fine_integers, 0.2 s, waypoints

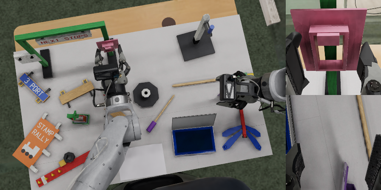R 369 -229 150, 15 69 -71, 98 -22 0, 66. L 555 71 148, 100 1 0, 1 -100 0, 52. Camera 225 27 1186, 17 -3 -99, -17 -98 0
36868,-22882,15017,-19729,-15842,-8119,6551,55481,7119,14782,-22203,-38,-22124,5159

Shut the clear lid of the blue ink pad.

36863,-22876,15017,-19682,-15835,-8089,6614,54004,7380,14782,-22098,69,-22154,5234
